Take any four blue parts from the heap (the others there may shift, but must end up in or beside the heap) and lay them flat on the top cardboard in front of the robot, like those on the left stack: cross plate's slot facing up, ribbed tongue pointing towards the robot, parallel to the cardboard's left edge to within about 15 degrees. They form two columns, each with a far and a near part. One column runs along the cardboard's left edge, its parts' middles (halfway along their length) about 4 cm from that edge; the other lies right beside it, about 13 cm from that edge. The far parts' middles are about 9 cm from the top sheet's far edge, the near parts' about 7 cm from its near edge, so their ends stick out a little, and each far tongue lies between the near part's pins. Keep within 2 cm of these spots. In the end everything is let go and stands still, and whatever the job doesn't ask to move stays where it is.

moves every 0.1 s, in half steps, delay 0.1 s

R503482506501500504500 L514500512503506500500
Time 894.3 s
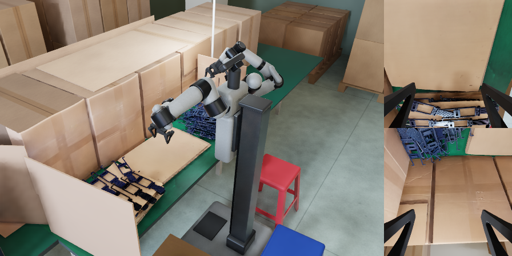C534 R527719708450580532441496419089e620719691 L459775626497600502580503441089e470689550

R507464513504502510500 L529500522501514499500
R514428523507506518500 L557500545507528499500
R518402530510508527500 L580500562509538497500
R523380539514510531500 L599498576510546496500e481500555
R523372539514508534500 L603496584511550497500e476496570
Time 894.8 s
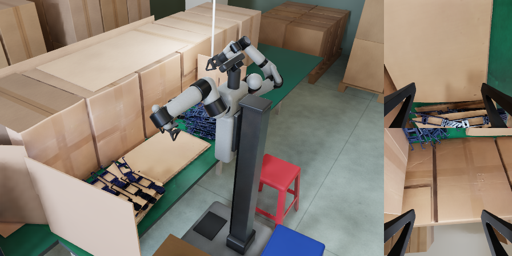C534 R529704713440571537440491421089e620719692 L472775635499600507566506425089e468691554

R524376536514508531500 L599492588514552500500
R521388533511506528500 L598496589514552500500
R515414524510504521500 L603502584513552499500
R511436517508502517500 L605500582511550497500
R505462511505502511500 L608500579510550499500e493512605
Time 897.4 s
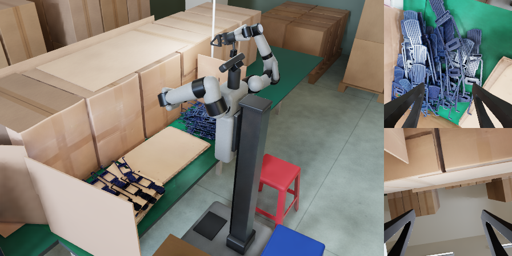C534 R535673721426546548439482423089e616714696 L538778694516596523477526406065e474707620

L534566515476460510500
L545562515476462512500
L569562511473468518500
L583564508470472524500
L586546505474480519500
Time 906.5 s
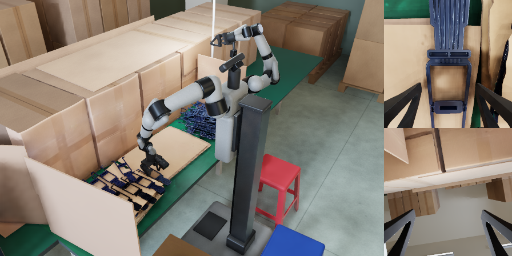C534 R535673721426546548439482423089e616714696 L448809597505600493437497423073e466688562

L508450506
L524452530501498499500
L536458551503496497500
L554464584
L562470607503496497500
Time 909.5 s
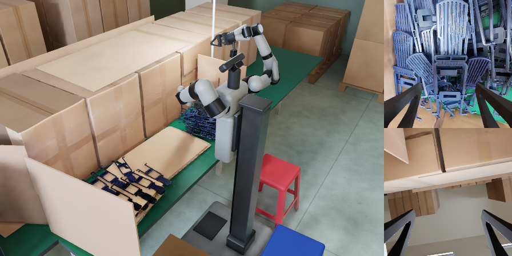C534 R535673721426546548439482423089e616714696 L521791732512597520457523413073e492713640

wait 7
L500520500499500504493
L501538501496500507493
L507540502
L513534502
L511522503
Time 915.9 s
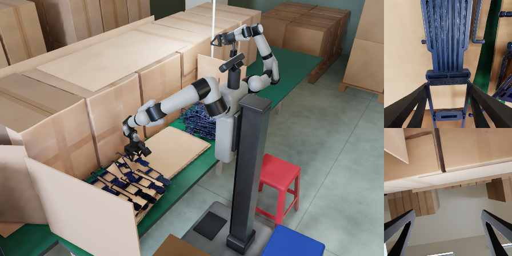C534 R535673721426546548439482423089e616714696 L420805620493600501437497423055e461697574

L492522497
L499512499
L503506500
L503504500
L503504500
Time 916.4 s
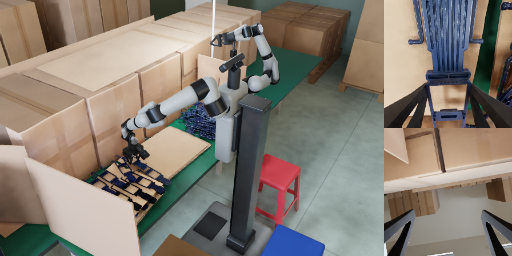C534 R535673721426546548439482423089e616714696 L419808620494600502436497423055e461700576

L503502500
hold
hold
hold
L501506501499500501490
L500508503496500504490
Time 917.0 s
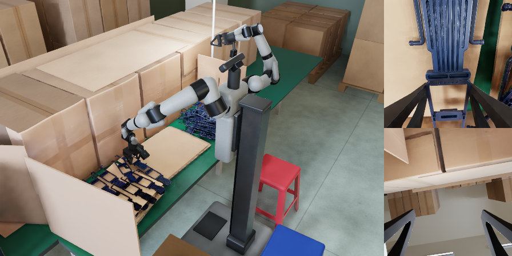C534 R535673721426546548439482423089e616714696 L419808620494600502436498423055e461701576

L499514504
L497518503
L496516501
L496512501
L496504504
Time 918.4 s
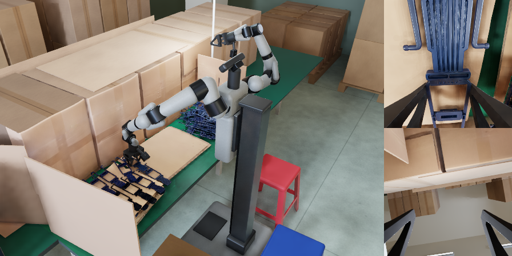C534 R535673721426546548439482423089e616714696 L419812620494600499436495423057e461703578

L498486507501500501515
L505472514
L511456514
L504446501
L534450512496492504500
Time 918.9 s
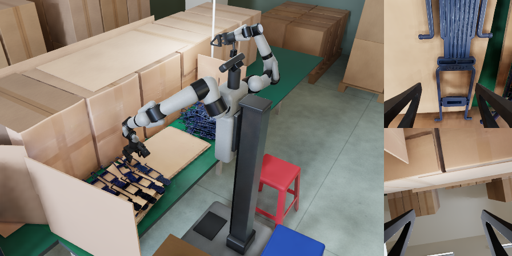C534 R535673721426546548439482423089e616714696 L420804623493600501436496423073e461698576

L562454529497488506500
L591462554497488506500
L602468559496486507500
L615480564496482507500
L618488564494478508500
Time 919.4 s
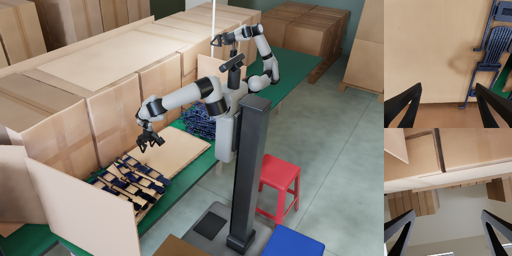C534 R535673721426546548439482423089e616714696 L440796635489599497445492417073e462691573

L621496564493480507500
L626498570494484506500
L626502567494484506500
L631504566493482504500
L635506564491484503500
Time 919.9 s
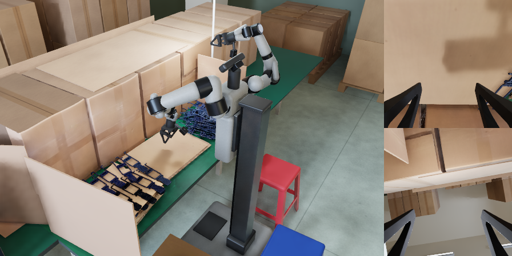C534 R535673721426546548439482423089e616714696 L468794653481598491462485409073e462695584

L636504566493486504500
L638504564493484504500
L638504564491486503500
L631504566493486504500
L629502567494484506500e576520630
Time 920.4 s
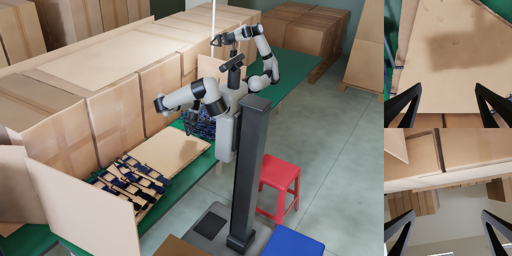C534 R535673721426546548439482423089e616714696 L503795673478596482481478404073e471709613

L633502566493484507500e596508630
L632498570494486508500
L626504564496486504500
L621514550494490503500
L590516538496494501500e600498557
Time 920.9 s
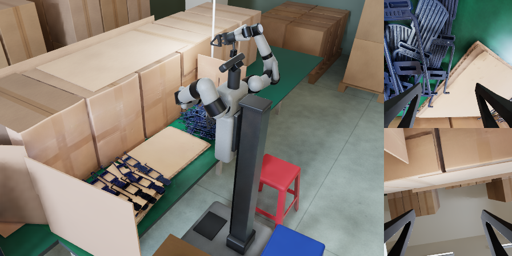C534 R535673721426546548439482423089e616714696 L532797691475594476497474404073e493714638

L570514529e580490539
L544510522
L530512510
L516510499
L504504496
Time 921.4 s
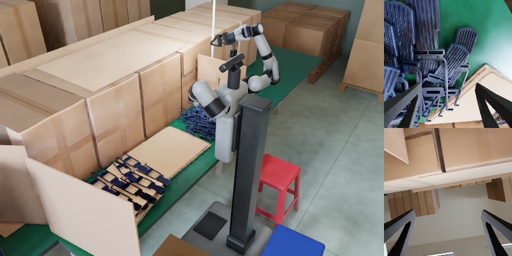C534 R535673721426546548439482423089e616714696 L542800696476594475498473404073e507715645

L502504493
L502504493
L499504493
L499504493
L499502496
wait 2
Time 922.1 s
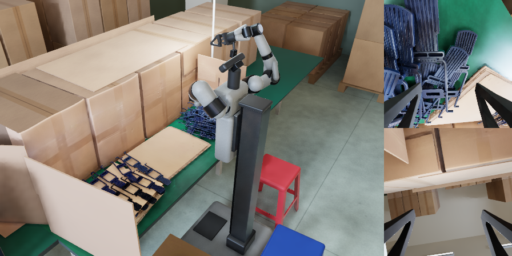C534 R535673721426546548439482423089e616714696 L543800695476594474498473404073e508715645

hold
L497510497500500500460
L493520498503500500460
L492526500503498500460
L487526498504496501479
L489526497503498500495
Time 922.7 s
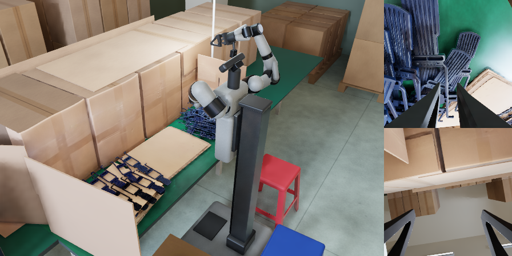C534 R535673721426546548439482423089e616714696 L542804695476594475498474403020e508717644

L490528498
L490522498
L493516498
L496508501
L496504504
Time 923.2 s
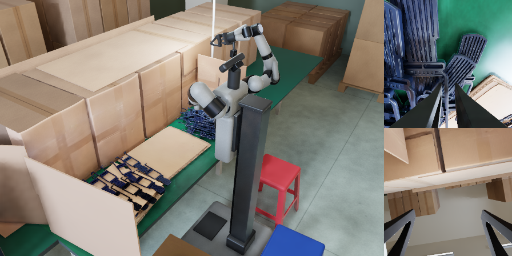C534 R535673721426546548439482423089e616714696 L541809694477594475498474403017e507720643

L496502504
L496500504
L497500503
L497500503
L497500503
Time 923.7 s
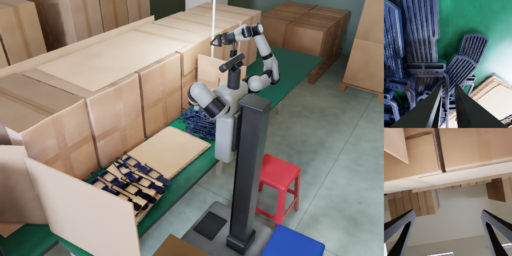C534 R535673721426546548439482423089e616714696 L540809694477594476498475403017e507720643

hold
hold
hold
L500500500500500500483
L500500500500500500483
L493494487500500500495
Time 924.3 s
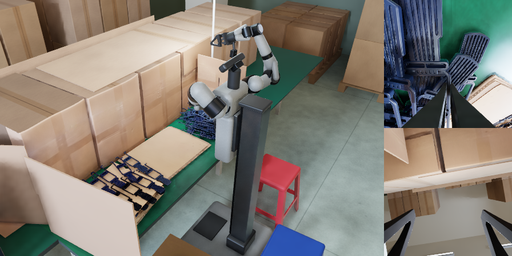C534 R535673721426546548439482423089e616714696 L540809694476594476498475403005e506720643

L485488476
L474482464
L467480460
L461472463503502497495
L455464471506506494495
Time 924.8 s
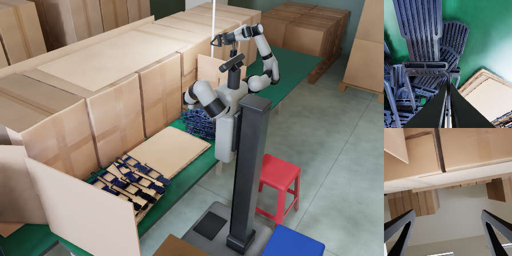C534 R535673721426546548439482423089e616714696 L536805687476595478496476403005e498716640

L449460482507508493495
L449462488507510490495e440448467
L462472492506508492495e458454474
L472478497504506496495
L492488497
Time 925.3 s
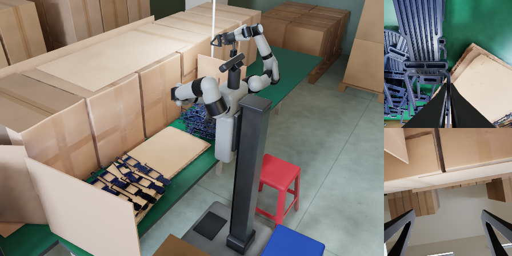C534 R535673721426546548439482423089e616714696 L526797683481597486486483402005e485707633

L501494499
L501496501
L503496500
L503496500
L504496501
L503496503
hold
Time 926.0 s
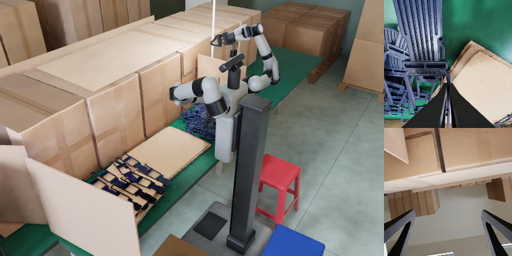C534 R535673721426546548439482423089e616714696 L526796683482597486485484402005e483706631

hold
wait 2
L489500486500502500495
L476502473500506497495
L450504446501510496495
L425506425501514496495
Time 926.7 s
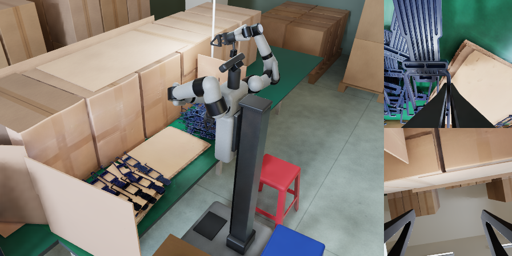C534 R535673721426546548439482423089e616714696 L524796679484598488481485403005e479704627

L407506407501518496495
L393508395503520497495
L391508391503518494495
L393506392503518494496
L393504392504520496496
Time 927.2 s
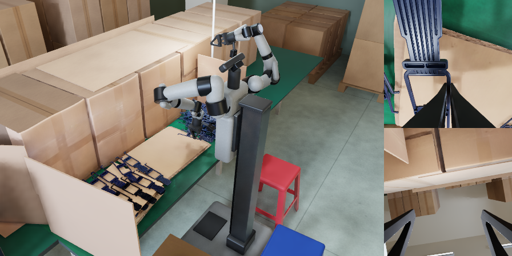C534 R535673721426546548439482423089e616714696 L503797656490599493462490408004e466692602

L397502391504520496496
L398504392503520494496
L397506394503522494496
L393510392501520496496e515478413
L400514391501518496496e514494420
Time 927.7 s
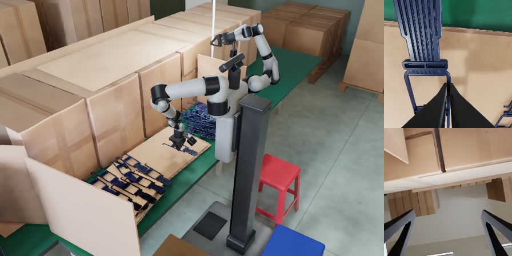C534 R535673721426546548439482423089e616714696 L479798630496600499442497418004e467679578

L418528404500508497496
L433536417
L463544436
L477548447e493536479
L489542469e493538482
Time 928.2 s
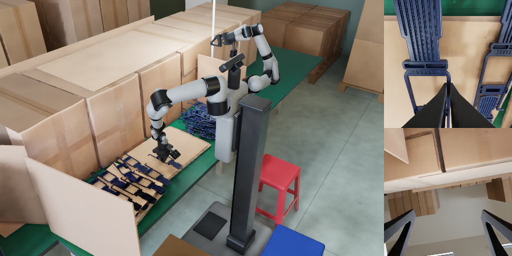C534 R535673721426546548439482423089e616714696 L461804612497600500438498422005e468680568

L495536480
L499526487
L497518497
L499510501
L496506501
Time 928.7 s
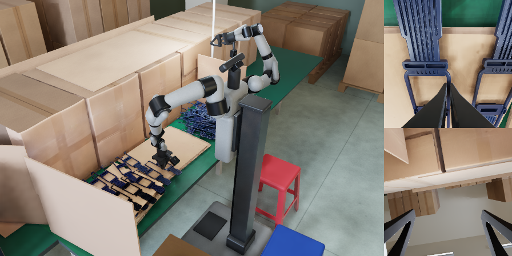C534 R535673721426546548439482423089e616714696 L460811607499600498438498422005e466685566

L496504501
L496504501
L496502501
L497502500
L497502500
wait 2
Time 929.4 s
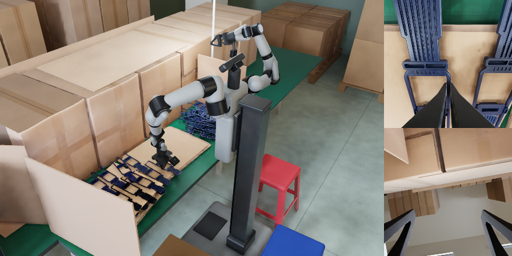C534 R535673721426546548439482423089e616714696 L460811608498600499438498422004e466686566

hold
L499500499500500500540
L499500499500500500540
L500484500500500500540
L501468501500500500540
L507452504500500500527
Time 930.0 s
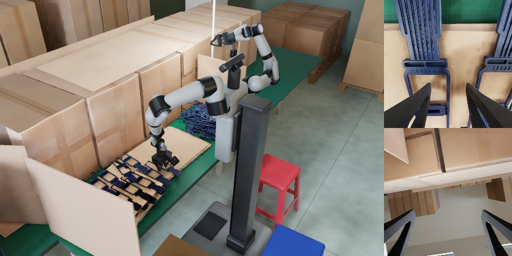C534 R535673721426546548439482423089e616714696 L460810608498600499437498422055e467685566

L511448506500498500512e517470472
L535456530499492501500e512482480
L553464552499488504500
L582472582500488503500
L591478599501488504500
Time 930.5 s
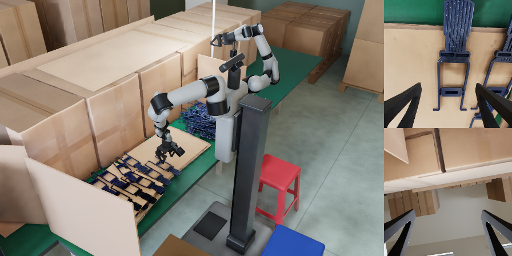C534 R535673721426546548439482423089e616714696 L468800616496600499442497419074e468681564

L600486606501484504500
L609494598497482503500
L608498596497484503500
L609500601499484504500
L613502596497486503500
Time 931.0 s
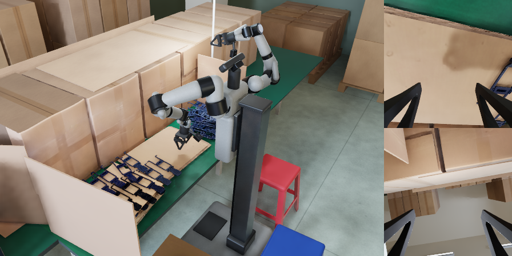C534 R535673721426546548439482423089e616714696 L492797646487599499459493409074e464693584

L617500598497488500500
L610502599499486501500
L606504598499484504500
L605514588497488503500
L598520583499492501500
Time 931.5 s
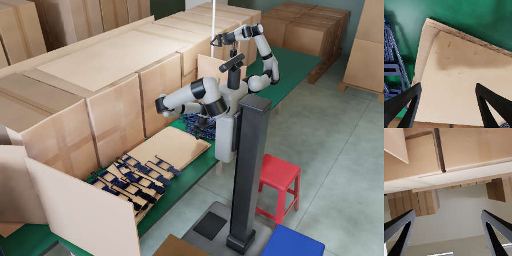C534 R535673721426546548439482423089e616714696 L514798669483599496472492404074e469710610

L571524562
L553524543
L532522522
L520518512e522500526
L510510499e513492516
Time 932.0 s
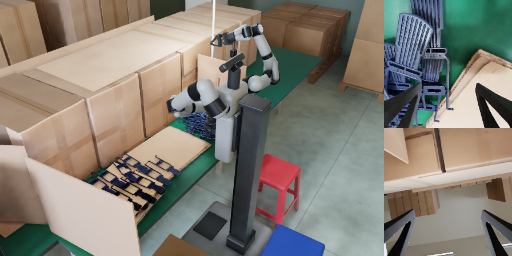C534 R535673721426546548439482423089e616714696 L529804683484599496475492403074e480719625

L503504494
L500502494
L500502494
L499502493
L500502494
L499502496
hold
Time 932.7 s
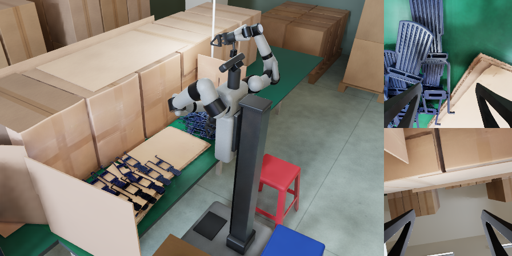C534 R535673721426546548439482423089e616714696 L529805683483598495475491404074e482719627

hold
L500510497500500500460
L500518497500500500460
L499524499499498501460
L501524501500498500478
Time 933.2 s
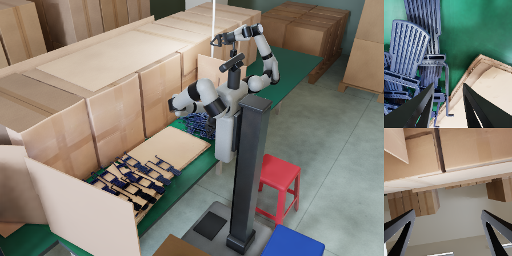C534 R535673721426546548439482423089e616714696 L528808682482598494475490404023e482720626

L504524501501500499494
L500528500
L499522501
L500514503
L503506506
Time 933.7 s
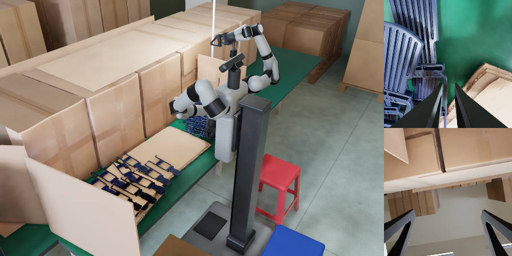C534 R535673721426546548439482423089e616714696 L528813681483598494476490403017e483723626

L503504503
L504500504
L503500506
L501500504
hold
hold
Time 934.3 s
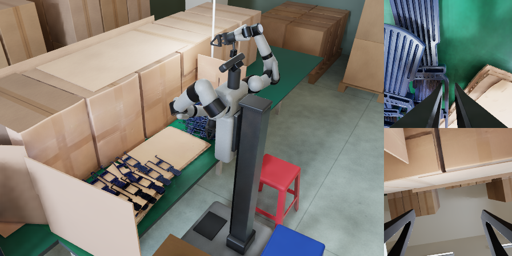C534 R535673721426546548439482423089e616714696 L528813682483598494476490403017e483724626

hold
hold
L500500500500500500483
L500498500500500500483
L489496489
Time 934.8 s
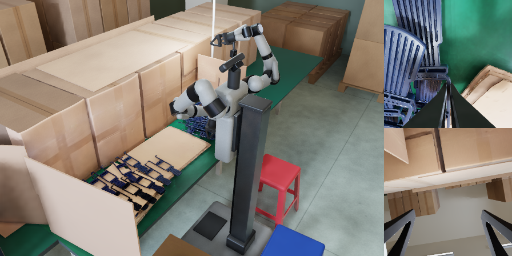C534 R535673721426546548439482423089e616714696 L528813682483598495476490403004e483723626

L476492476
L462488464
L454484461
L460464461501502499496
L465444464503504494496
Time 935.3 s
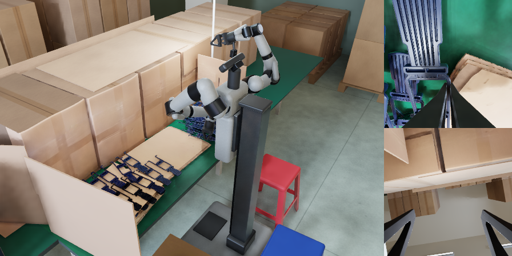C534 R535673721426546548439482423089e616714696 L521810673483599496474491404004e476718619

L474436473504504493496
L473436481506504494496
L483454483501504496496
L487466490500502497496
L494482497
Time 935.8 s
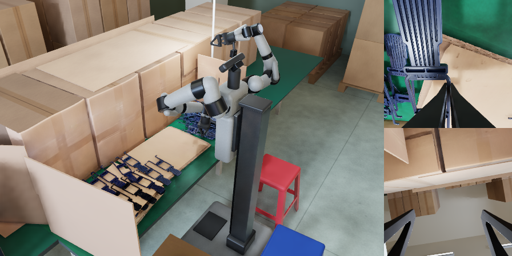C534 R535673721426546548439482423089e616714696 L517798668488599499469495405004e469709611

L497490500
L500496500
L500496500
L501496501
L500496500
L500496503
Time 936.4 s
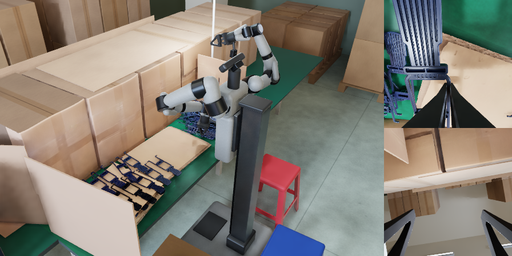C534 R535673721426546548439482423089e616714696 L517797668488599499468495405004e468707610

L500496500
hold
hold
hold
hold
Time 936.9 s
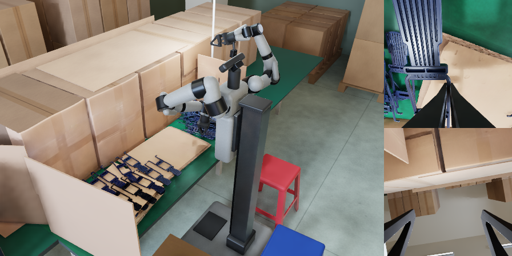C534 R535673721426546548439482423089e616714696 L517796668489599499468496405004e467706608

L483502494501502499496
L468502490
L435504479499508499496
L414502472500512497496
L385504462500512497496
L371506456500514497496
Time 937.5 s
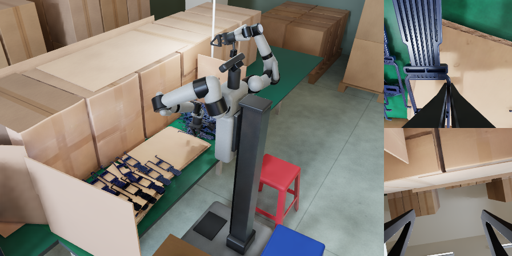C534 R535673721426546548439482423089e616714696 L504796663492600500460497408004e464701599

L361506454499514499496
L361506454499514499496
L365506456500514497496
L366506457500516497496
L368506453499518499496
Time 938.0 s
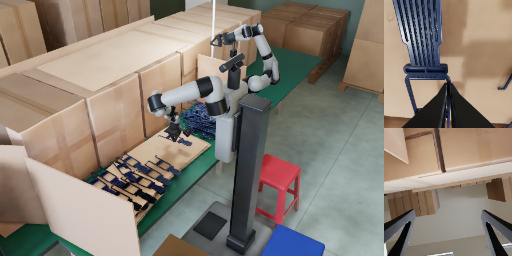C534 R535673721426546548439482423089e616714696 L472798652497600500447498415004e462692584

L371508453500520497496
L376514450500514497496
L378520449500506500496
L407530445
L426534449
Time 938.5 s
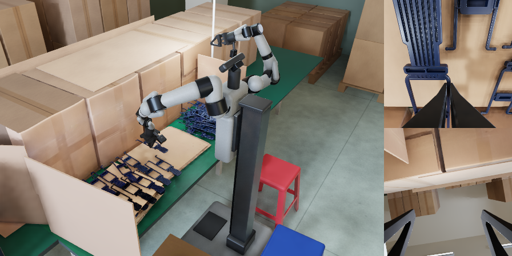C534 R535673721426546548439482423089e616714696 L438800640497600501438499422004e462692583

L457534470
L471532481
L489526491
L493520496
L499512499
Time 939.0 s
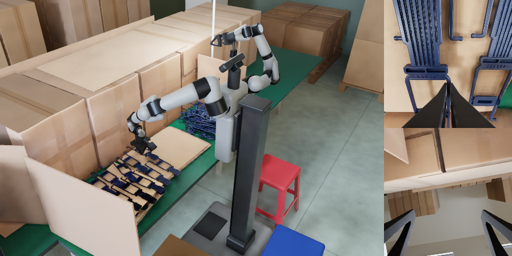C534 R535673721426546548439482423089e616714696 L428806634498600501438499422004e461698584

L501506499
L503504500
L501504499
L501504499
L501504499
hold
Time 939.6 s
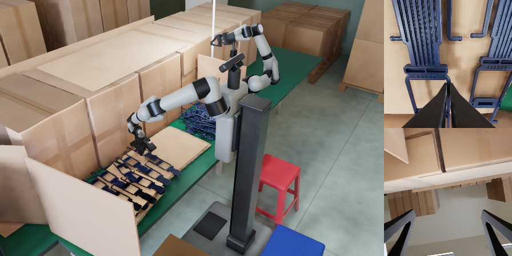C534 R535673721426546548439482423089e616714696 L428807633498600501437499422004e461699585

hold
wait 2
L500504500
L499510501
L497514503
L497516503
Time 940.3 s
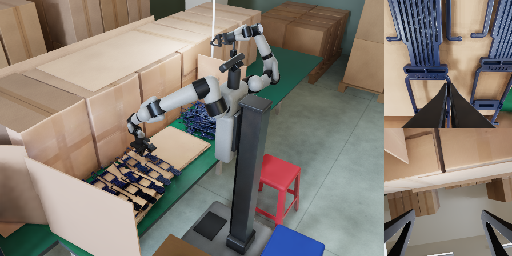C534 R535673721426546548439482423089e616714696 L427808633498600501437499422004e461700586

L499514501
L499514501
L499508501
hold
hold
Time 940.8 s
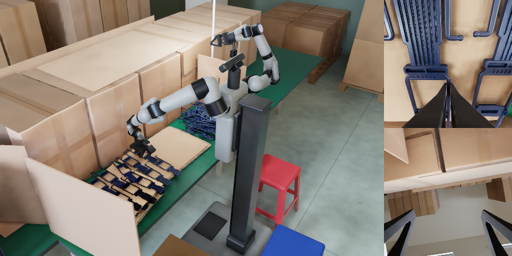C534 R535673721426546548439482423089e616714696 L427811634498600501437499422004e461702587

hold
L501500501500502500540
L501500501500500500540
L501484501500500500540
L500470497500500500540
L500454494499500501527
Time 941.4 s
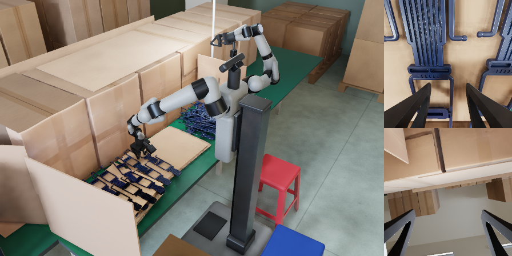C534 R535673721426546548439482423089e616714696 L428809635499600502437501423063e461700586

L499448487497500503511
L517444472496500499500
L532442461496498496500
L547428446494498494500
L559416434493498493500
